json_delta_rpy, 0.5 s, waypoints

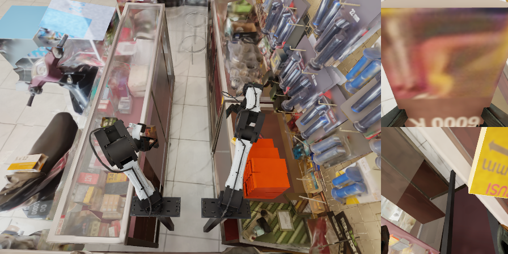R 463 -238 138, -15 25 -96, -61 -78 -11, 97. L 326 210 160, 56 -61 -56, -37 -79 49, 51. Camera -154 13 1119, 51 0 -86, 2 -100 2

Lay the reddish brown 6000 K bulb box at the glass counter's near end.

{"right": {"position": {"x": -9.7, "y": -59.4, "z": -42.0}, "rotation": {"roll": -7.3, "pitch": 1.6, "yaw": -5.6}, "grip": 1.00}, "left": {"position": {"x": -82.1, "y": 96.0, "z": -3.4}, "rotation": {"roll": 1.0, "pitch": 23.1, "yaw": 28.2}, "grip": 0.37}}
